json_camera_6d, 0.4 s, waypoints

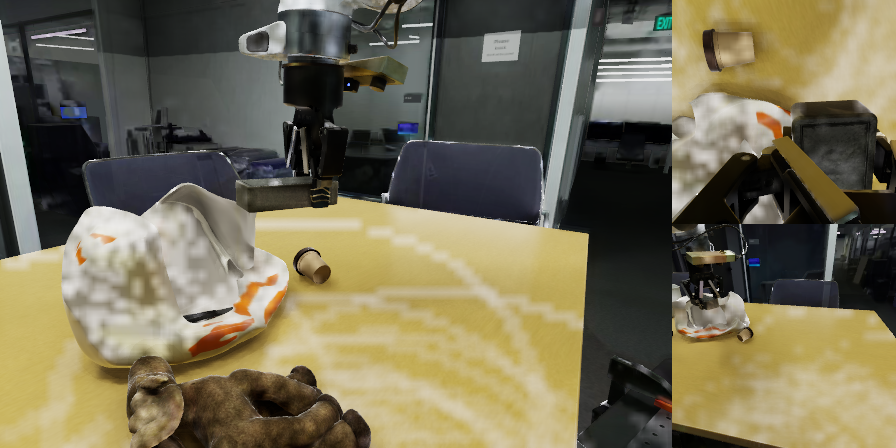R -34 -38 547, -4 96 27, 48 26 -84, 49. Camera 275, 3 -97 -26
{"arm": {"position": [-0.034, -0.038, 0.547], "rotation": [0.876, -0.093, 0.472, 0.479, 0.260, -0.838], "gripper": 0.049}}

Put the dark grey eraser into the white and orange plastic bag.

{"arm": {"position": [-0.153, -0.068, 0.560], "rotation": [0.585, -0.195, 0.787, 0.811, 0.172, -0.560], "gripper": 0.009}}
